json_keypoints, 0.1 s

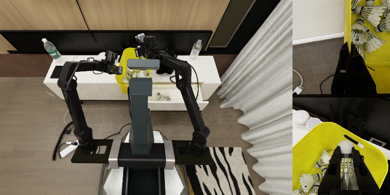R 540 31 289, 81 39 -43, 44 -90 0, 17. L 431 183 180, 56 -13 -82, -15 -99 5, 3. Camera -198 -29 950, 48 1 -88, 2 -100 0
{"right": {"points": [441.9, -16.3, 340.3, 531.6, 47.5, 289.1, 547.5, 14.6, 289.1]}, "left": {"points": [364.1, 197.9, 278.5, 429.5, 171.4, 180.7, 432.8, 194.1, 179.5]}}

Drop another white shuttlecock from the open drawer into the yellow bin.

{"right": {"points": [443.5, -10.6, 339.7, 536.8, 45.7, 288.4, 545.5, 27.7, 288.5]}, "left": {"points": [364.0, 197.7, 278.4, 429.7, 172.9, 180.6, 432.6, 192.6, 179.6]}}
